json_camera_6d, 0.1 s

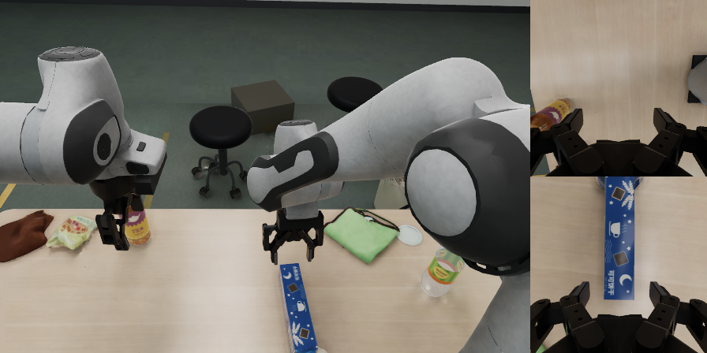R 64 191 866, 1 90 43, -99 7 -12, 72. L -246 91 674, -2 74 67, -3 67 -74, 85. Camera 839, 3 -73 -69
{"right": {"position": [0.064, 0.191, 0.866], "rotation": [0.139, 0.422, -0.896, -0.990, 0.067, -0.122], "gripper": 0.072}, "left": {"position": [-0.246, 0.091, 0.674], "rotation": [0.999, 0.037, -0.011, -0.033, 0.672, -0.740], "gripper": 0.085}}

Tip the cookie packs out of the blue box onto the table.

{"right": {"position": [0.068, 0.235, 0.858], "rotation": [0.132, 0.424, -0.896, -0.991, 0.062, -0.116], "gripper": 0.072}, "left": {"position": [-0.246, 0.091, 0.674], "rotation": [0.999, 0.037, -0.011, -0.033, 0.672, -0.740], "gripper": 0.085}}
